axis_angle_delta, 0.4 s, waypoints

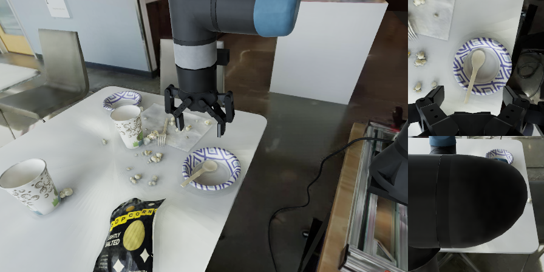R 422 208 155, 1 0 -100, -96 -28 -1, 85. Camera 173 535 457, 47 -64 -62, -83 -56 -4

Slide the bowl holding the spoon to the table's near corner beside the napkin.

position: -2.7 7.6 -6.8; rotation: -0.02 0.07 -1.00 9.2
